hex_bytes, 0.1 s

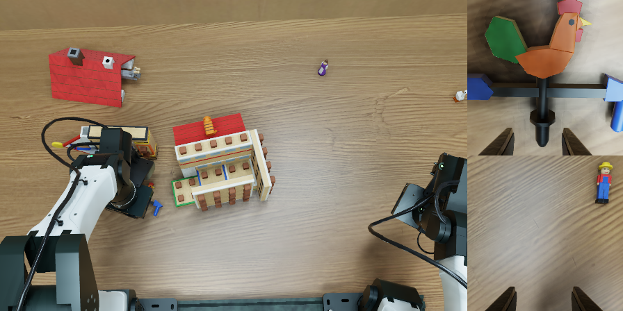R 348 733 164, 19 91 37, 89 0 -46, 33. L -223 876 192, -1 100 -3, 96 0 -28, 28. Camera 906, 0 94 34, 100 0 0

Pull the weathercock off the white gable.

800800800800800800A2E7FD801810800800800B32
